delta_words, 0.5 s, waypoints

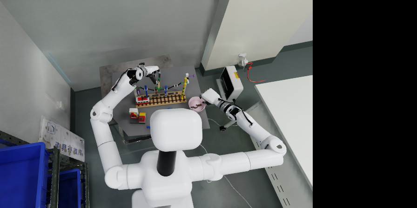R 283 1022 587, -44 89 15, -53 -39 75, 23, tips -39 128 189, -45 169 207, -50 121 152, -70 125 143, -91 131 136. L -3 856 641, 56 82 -13, 19 3 98, 11, tips 22 105 201, 22 152 212, 33 118 159, 55 122 155, 77 127 151. Camera 1124, -2 88 48, 100 2 0

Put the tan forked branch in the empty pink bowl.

R right 0 tipaway 0 open 5t500501500i500499500 L left 94 up 52 away 11 tipaway 2 ccw 2 tipleft 16 close 11t500500500
